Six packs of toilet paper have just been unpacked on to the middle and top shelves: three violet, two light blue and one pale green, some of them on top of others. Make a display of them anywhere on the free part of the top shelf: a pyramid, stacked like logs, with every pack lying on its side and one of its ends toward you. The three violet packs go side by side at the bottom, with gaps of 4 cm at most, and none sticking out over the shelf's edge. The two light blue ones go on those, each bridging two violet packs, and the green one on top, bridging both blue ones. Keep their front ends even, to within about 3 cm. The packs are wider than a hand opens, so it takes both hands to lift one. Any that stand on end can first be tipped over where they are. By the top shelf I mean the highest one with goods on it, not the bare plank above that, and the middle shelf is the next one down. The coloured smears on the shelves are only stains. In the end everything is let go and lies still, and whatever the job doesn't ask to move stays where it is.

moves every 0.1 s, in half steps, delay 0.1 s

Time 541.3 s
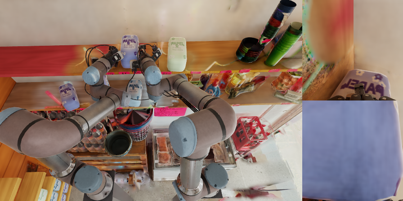C557 R476668454475528593500404529048 L445668454529528592499404529000

R493502498 L507502499
R492502497 L507502499
R492502497 L507500499
R492502497 L509500497
R492502497 L509500497
R492502497 L509500497
R499502496 L500500497
R507502496 L493500496
R509496486 L491494487
R513490476 L489488477
R513470447 L488470446
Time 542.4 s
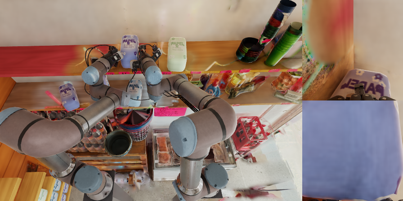C557 R476668454474528592500404529047 L445668453530528591499404529000

R512452420 L489452418
R510438394 L491438394
R510430379 L493430378
R508424372 L493426370
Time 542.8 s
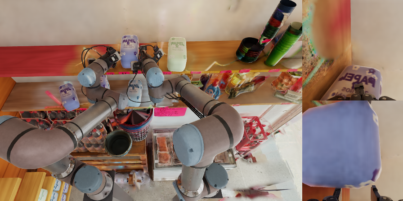C557 R477663446474528592500404529047 L444663445530528591499404529000

R509424366 L492424365
R506442398 L493442396
R505462429 L495462428
R503478459 L496480457
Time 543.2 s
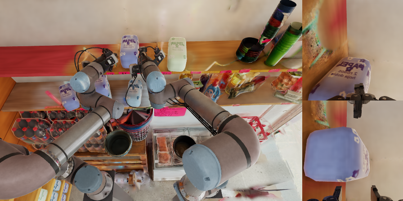C557 R478654431474528592500404529047 L443654431530528591499404529000

R502490479 L496490479
R502496487 L498496489
R502500493 L497500494
R501502499
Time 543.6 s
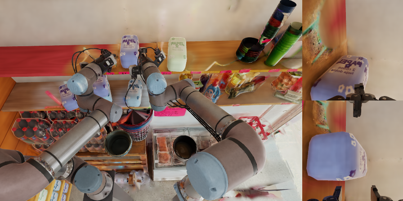C557 R478652427474528592500404529047 L443652427530528591499404529000

hold
R500502503
R500502506
R498502504
R498502504
hold
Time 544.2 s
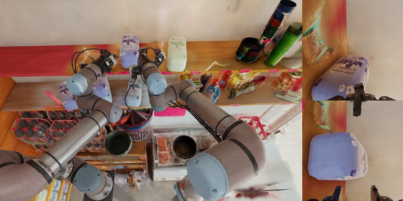C557 R479653427474529592500405530047 L443652426530528591499404529000

hold
hold
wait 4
R495508494500500500494 L495506494
R489518491500500500494 L488516493
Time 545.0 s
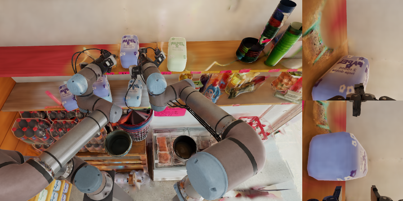C557 R478652427474528592500404529047 L443652427530528591499404529000

R482526487500500500494 L481524488
R478536485 L476532484
R475538482 L472536482
R475540482 L472538482
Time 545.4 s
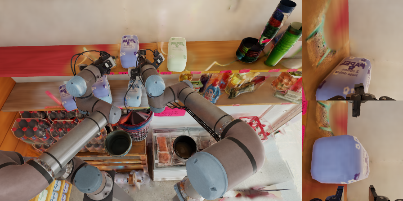C557 R477654426474528592500404529041 L441655426530528591499404529000

R472542482 L471538481
R474540484 L471538481
R474542484500500500494 L472538482501502499514
R474540484500500500494 L471538483501502499510
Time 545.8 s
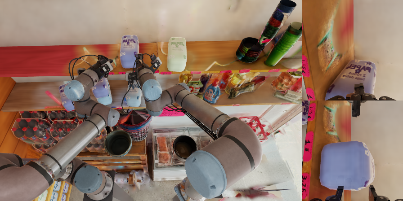C557 R473659424474528592500404529041 L437660423530528591499404529000

R475542485499500499493 L471538483500502500510
R475542485 L469540485499502499510
R474542486 L471540486
R474542486 L471540486
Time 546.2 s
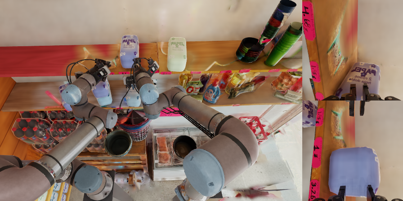C557 R470664422474528592499404529035 L434664422531527591499404529010

R474542486 L471540486499502499500
R474540486 L471540486
R475540488499500501491 L471540486499504499510
R475540488497500500491 L471540486499504499510
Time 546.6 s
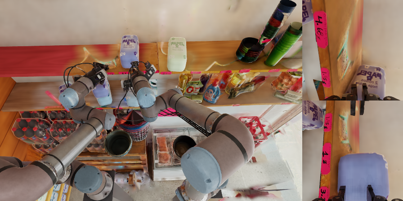C557 R467668421474529592499404529035 L431668420532527591499404529010

R475540488497498500491 L471540486499504499510
R475540488 L471540486497504500510
R475540488 L471540486497502500506
R475540488 L469540488
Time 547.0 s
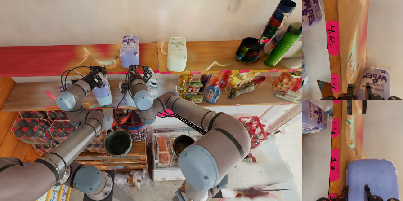C557 R464673419473529592499405530026 L427673419533528590499405530020

R475542488 L469540488
R475542488 L469540488499502499500
R473542489497500500489 L469540488499502499512
R475542491497498500489 L469540488499502499512
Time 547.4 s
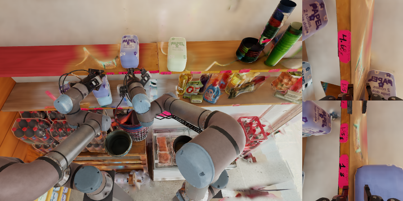C557 R461676418473529592499405530026 L424677417534528590499405531020

R475542491496498498489 L469542488499502499512
R475542494 L471542489496502498512
R475542494 L469542491496502498507
R475542494497498500500 L469542491
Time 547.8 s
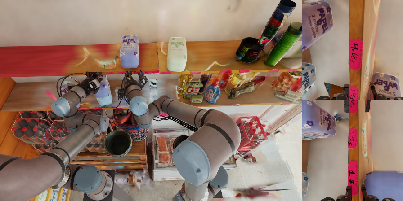C557 R457682417472531591498405532015 L420682416535529589498405531032

R475540494 L469540491
R475538494496498501500 L469540491496502498500
R475538496494498500492 L471540492496502498510
R472540499494496500492 L469540493496500498510
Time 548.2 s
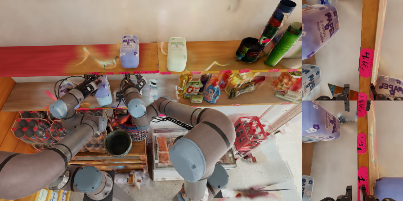C557 R455686416472532591498405533015 L416686415536530589498405532032

R472540502494496500492 L469542496496500498510
R472540505494496500490 L469542496496498498510
R472540505494496500500 L469542496496498498506
R472540505494496500500 L470542498494498497500
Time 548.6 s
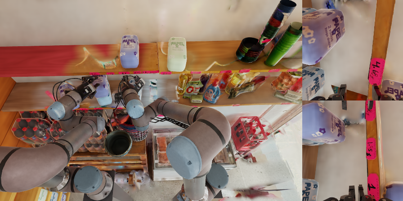C557 R452690417470534589498406535007 L413690415536531588497406534042

R472540505496494498500 L469542499494498497500
R472538505496494498500 L470540498
R473538506496494498500 L470540500494498497505
R471538508494494500500 L470540500493498498505
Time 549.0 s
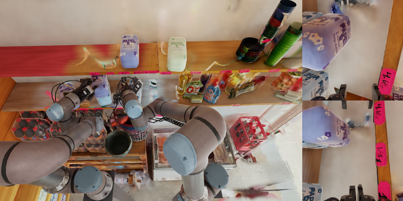C557 R448695417468536588496407537005 L409696415535532588496407536042

R470540509494496500490 L470540500493498498505
R470540509494496500495 L470542500493498498505
R470540512493496498495 L469542502494498500500
R470540512493494498495 L470540503494496500500
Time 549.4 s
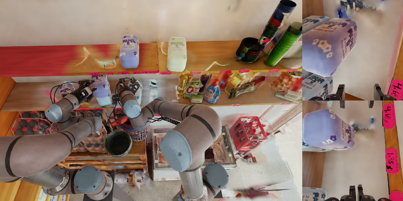C557 R445700418467538587496408538002 L405700415535534587495408538048

R470542512493494498500 L470540503494496500500
R471540510493494498500 L472538505496496498500
R471540510494494500500 L472538502494496497500
R471540510494494500500 L472538502494496497500
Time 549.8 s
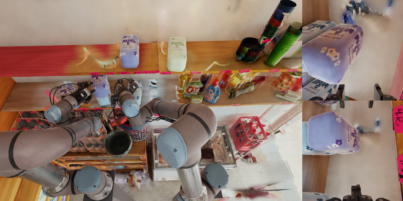C557 R441704420465540585494409541000 L402705415534536587494409540048

R471540510494494500500 L470538503493496498500
R473540512493494498500 L470538503493496498500
R471540513493496498500 L470538503493496498500
R471540513493496498500 L470538503494494500500
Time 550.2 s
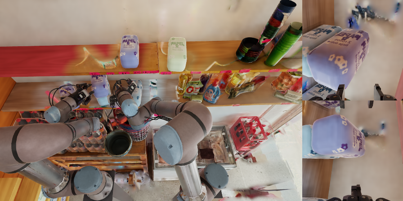C557 R437709421463542583493410543000 L398710416532538586492410543048

R470542512493496498500 L470538503494494500500
R471538510493494498500 L473536503496494498500
R471538510494494500500 L473536503496494498500
R473536509494494500500 L474534502496496498500
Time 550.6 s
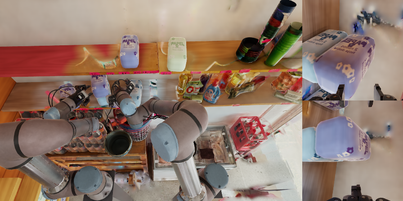C557 R435713422462544581492411545000 L395714416531540586491411544048

R476534509494494500500 L476532503496496498500
R478532509496496498500 L477530502494496500500
R480530508496496498500 L480528502494496500500
R481528506 L482526501496496498500
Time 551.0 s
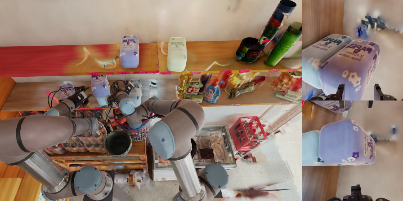C557 R431717423460546579490412546000 L392717416530541586490412546048

R481526506496496498500 L483524502
R483524505 L484522501496496498500
R484522504 L486518502
R487520504496498498500 L487516501
